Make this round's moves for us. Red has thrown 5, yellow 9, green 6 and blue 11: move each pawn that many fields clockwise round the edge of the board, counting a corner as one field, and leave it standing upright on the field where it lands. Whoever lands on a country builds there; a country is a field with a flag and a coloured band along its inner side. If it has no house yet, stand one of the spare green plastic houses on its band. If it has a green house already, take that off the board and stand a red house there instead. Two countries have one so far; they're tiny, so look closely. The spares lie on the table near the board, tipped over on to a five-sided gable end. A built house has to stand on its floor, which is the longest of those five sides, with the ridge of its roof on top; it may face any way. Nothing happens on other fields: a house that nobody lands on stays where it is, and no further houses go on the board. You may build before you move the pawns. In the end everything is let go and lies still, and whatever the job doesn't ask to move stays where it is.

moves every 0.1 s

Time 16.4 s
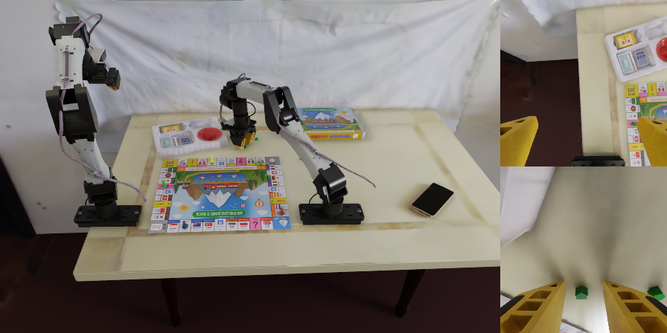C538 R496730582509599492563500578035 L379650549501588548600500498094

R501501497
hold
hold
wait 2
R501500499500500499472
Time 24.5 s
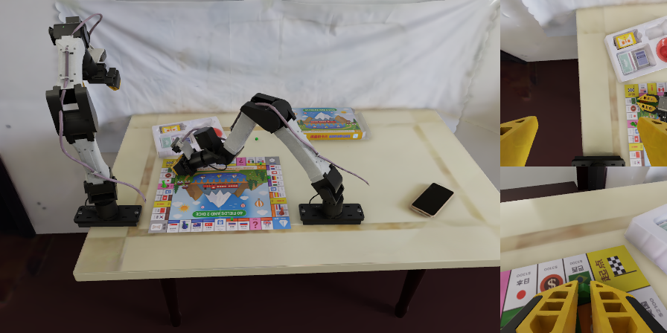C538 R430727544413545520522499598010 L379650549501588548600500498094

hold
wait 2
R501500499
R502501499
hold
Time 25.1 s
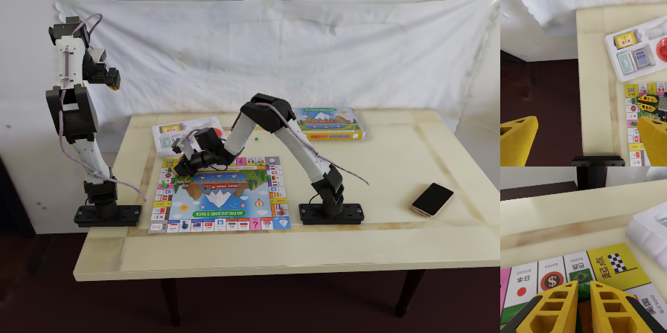C538 R431727544413545520522499598010 L379650549501588548600500498094

hold
R500500499500500500525
R500500499500500500525
R500500500500500500515
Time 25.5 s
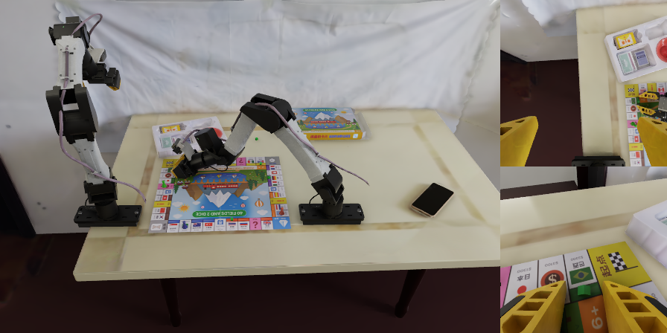C538 R431728544413545519522500598034 L379650549501588548600500498094

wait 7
R500495500
R500491500
R500478500
R500466500
R503461496501500500500
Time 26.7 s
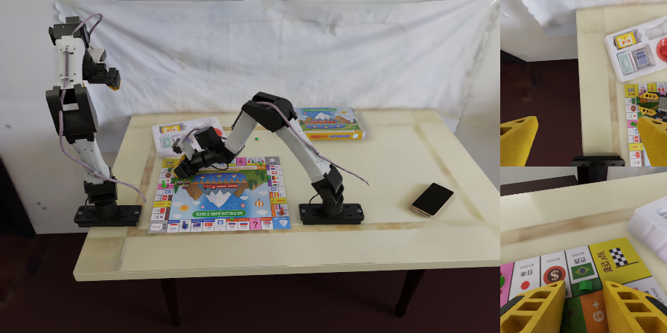C538 R432727543415549518522501598035 L379650549501588548600500498094

R505460493501499501500
R519468477501497496500
R532478462500495491500
R542482448500493486500
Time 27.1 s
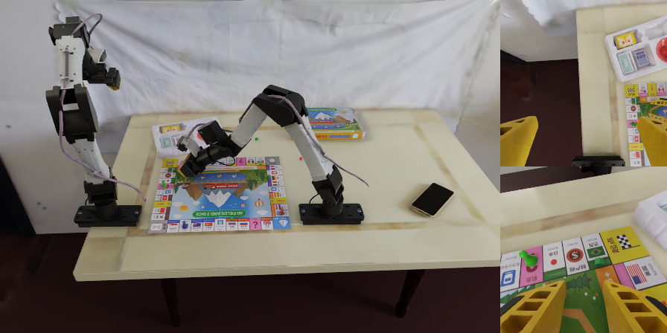C538 R441723535420558514519503598035 L379650549501588548600500498094

R546481442501492485500
R548480442503493485500
R550481444504493485500
R551485446504493484500
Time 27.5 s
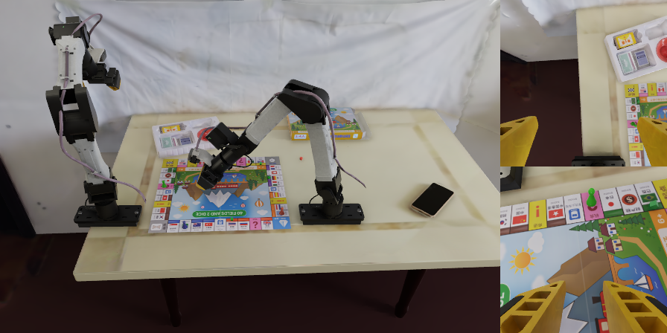C538 R460720512434575503509504599035 L379650549501588548600500498094

R552487447504494483500
R551489447505494483500
R551490448505495484500
R547492453504496485500
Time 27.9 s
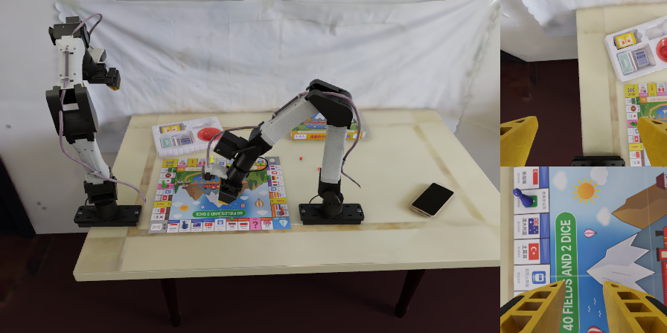C538 R479719491454589496498504600035 L379650549501588548600500498094

R544495458504498486500
R531503472504500491500
R520509484504502495500
R511510496504503497500
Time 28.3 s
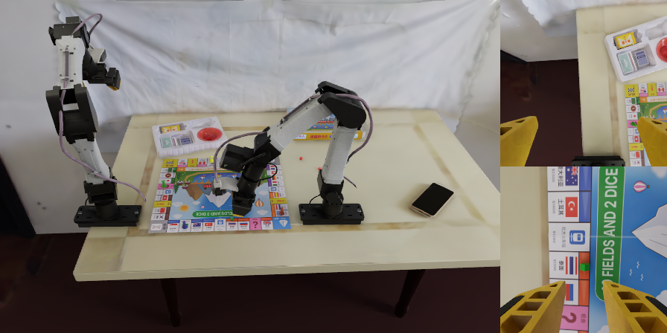C538 R488721480465594495494503600035 L379650549501588548600500498094

R505507501503503499500
R501503503503502501500
R502502503503502500500
R502501503503501500500
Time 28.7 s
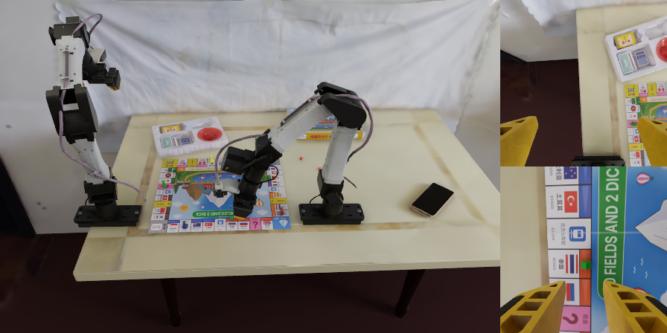C538 R489722480465594496495503600035 L379650549501588548600500498094

R501500503503501500500
R501500503503501500500
R501500503503501500500
R501500502
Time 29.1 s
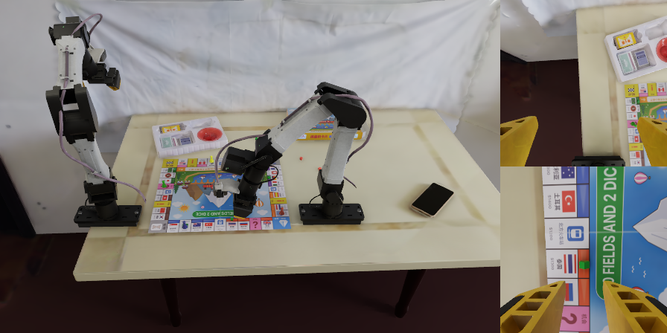C538 R489722480465594497496501600035 L379650549501588548600500498094

hold
hold
hold
hold
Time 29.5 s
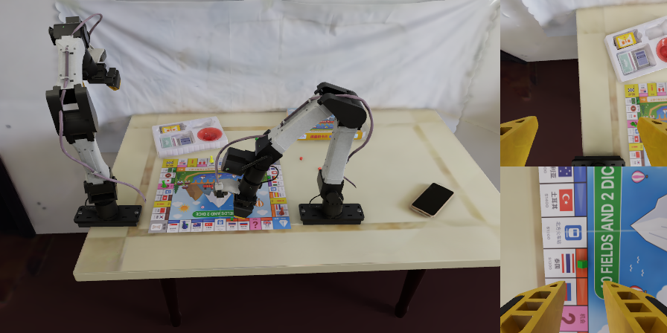C538 R490722481466594499496500600035 L379650549501588548600500498094

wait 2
R498504499
R496509499
R491513499
R489518499
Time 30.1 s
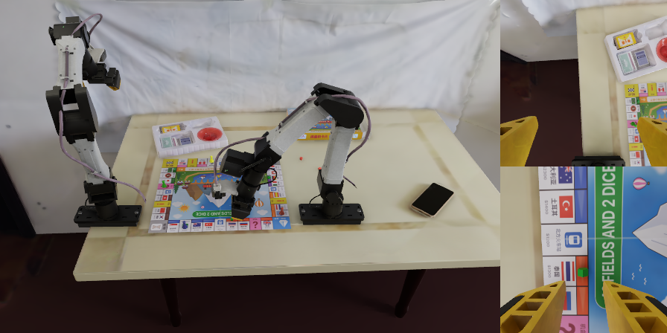C538 R488725480464593499496500600035 L379650549501588548600500498094

R491516499
R491510499
R492504499
R493502499
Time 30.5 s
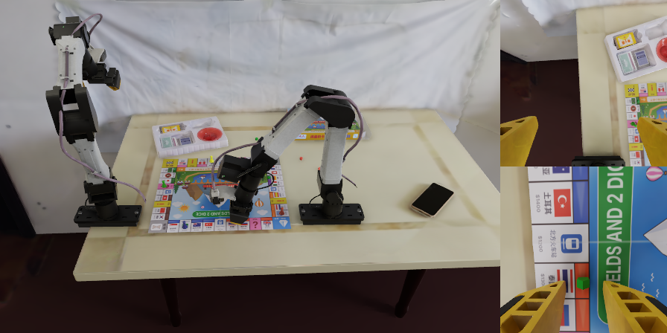C538 R487729480466594499496500600035 L379650549501588548600500498094

R494500499
R494500500
R494500500
R495500500
R494499500
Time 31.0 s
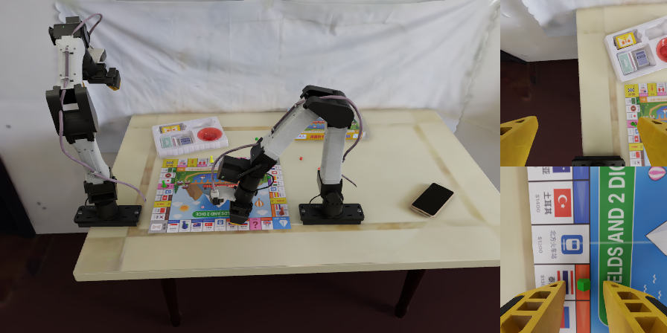C538 R487729480466594499496500600035 L379650549501588548600500498094

R495498500
R494497500
R495498500
R497498500
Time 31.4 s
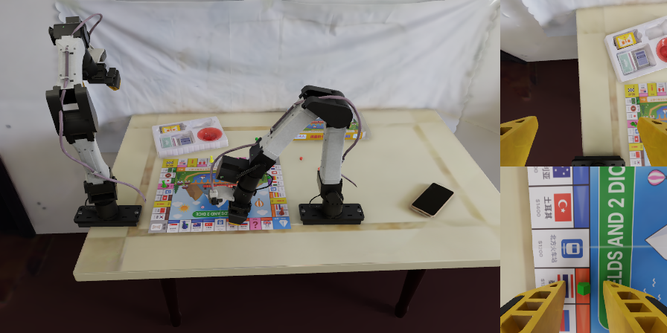C538 R486729480466594499496500600035 L379650549501588548600500498094

R498498500
hold
hold
hold
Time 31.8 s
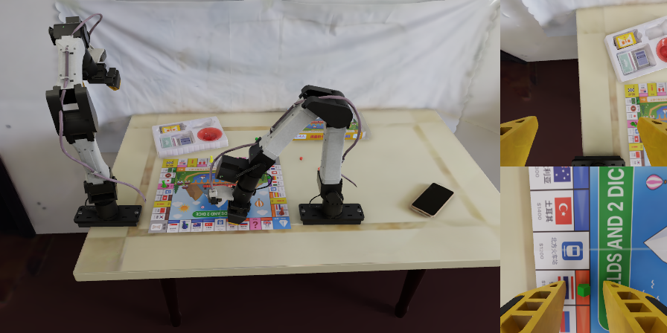C538 R485729480465594499496500600035 L379650549501588548600500498094

hold
hold
R501500500501500500471
R501500500501499500471
R501500500500500500488
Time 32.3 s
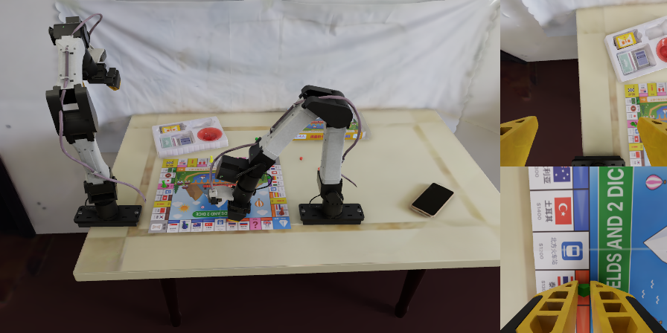C538 R485729480465594499496500600010 L379650549501588548600500498094

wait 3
R501497500
R500493500
R500481500
R499469500
